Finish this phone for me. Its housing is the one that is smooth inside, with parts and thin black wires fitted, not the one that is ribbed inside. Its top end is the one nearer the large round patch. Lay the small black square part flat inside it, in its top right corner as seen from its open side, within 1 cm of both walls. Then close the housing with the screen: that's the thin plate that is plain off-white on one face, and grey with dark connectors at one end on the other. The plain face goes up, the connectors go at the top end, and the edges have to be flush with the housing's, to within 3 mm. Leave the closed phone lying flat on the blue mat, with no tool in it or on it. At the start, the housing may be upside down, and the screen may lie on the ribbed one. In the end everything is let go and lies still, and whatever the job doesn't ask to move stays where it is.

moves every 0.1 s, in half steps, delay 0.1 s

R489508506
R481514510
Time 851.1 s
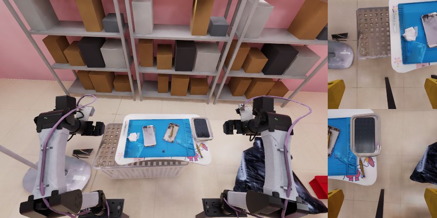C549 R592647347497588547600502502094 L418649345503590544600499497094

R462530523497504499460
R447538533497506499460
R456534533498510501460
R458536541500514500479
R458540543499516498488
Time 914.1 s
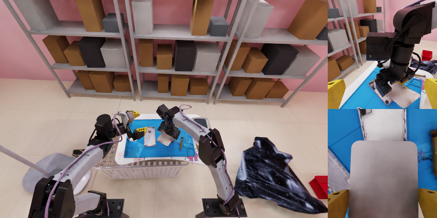C549 R512703371498599514590508458078 L479650361587509548548502413093

R517480536554488469500 L496512502
R518482542551490472500 L499510503
R519482549544494481500 L501508502
R519480551536498487500 L501508502
R515476549530500493500 L501508502
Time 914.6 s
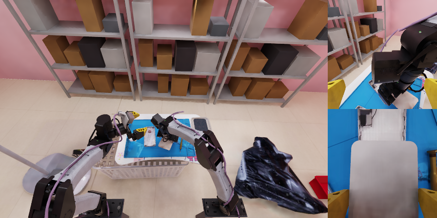C549 R514710373515593534595496469078 L478651361587510549549502413093

R513476541525500496500 L501508502
R517486532519502497500 L501508502
R520492528514504497500 L501506502
R517492527512504498500 L501506502
R517496527512504498500 L501506502
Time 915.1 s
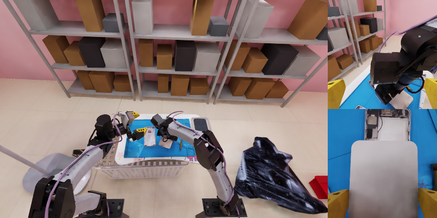C549 R513710377515590541596497471078 L478651361587510549549502413093

R521500527510504497500 L501506502
R522502524510506497500 L501506502
R523504522507506496500 L501504502
R521504518507506496500 L501504502
R519502515507506496500 L501504502
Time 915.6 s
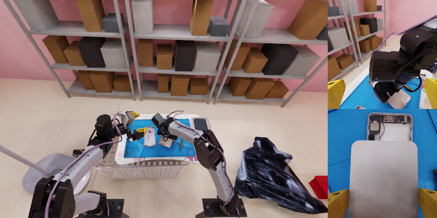C549 R514710379514589543596498471078 L478651361587510549549502413093

R518500513507506496500 L501504502
R518498513507506496500 L501504502
R518498513507506496500 L501504502
R518498513507506496500
R518498513507506496500
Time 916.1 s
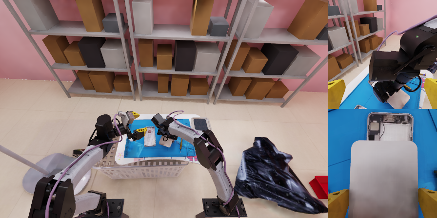C549 R514711379514589543596498471078 L478652361587511549549501413093

R518498513507506496500
R518498513507506496500
R517498511505504497500
R512496509504504498500
R506494506
